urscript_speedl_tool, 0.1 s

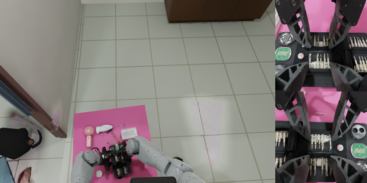R -74 1386 265, -39 92 -9, -25 -1 97, 34. L -120 1388 254, 60 79 15, 24 0 -97, 35. Camera 1424, 2 88 48, 100 -2 0

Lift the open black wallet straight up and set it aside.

speedl(in_tool([-0.077, -0.039, -0.097, 0.00, 0.00, 0.00]), a=5) # right
rq_move(255) # right
speedl(in_tool([0.122, 0.041, 0.024, 0.00, 0.00, 0.00]), a=5) # left
rq_move(255) # left
